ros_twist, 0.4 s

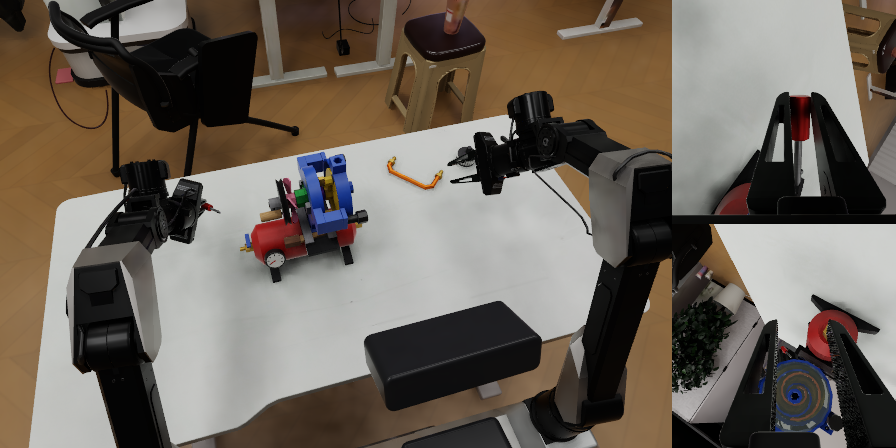R 449 -283 136, 48 54 -69, -84 8 -53, 30. L 545 225 87, 66 -29 -69, 57 -41 71, 12. Camera -51 109 805, 55 -16 -82, -27 -96 0

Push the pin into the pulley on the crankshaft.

right_twist: {linear: {x: 0.042, y: -0.006, z: -0.038}, angular: {x: 0.12, y: 0.41, z: -0.53}}
right_gripper: {position: 0.028}
left_twist: {linear: {x: 0.028, y: -0.106, z: 0.065}, angular: {x: -0.34, y: -0.32, z: -0.41}}
left_gripper: {position: 0.000}
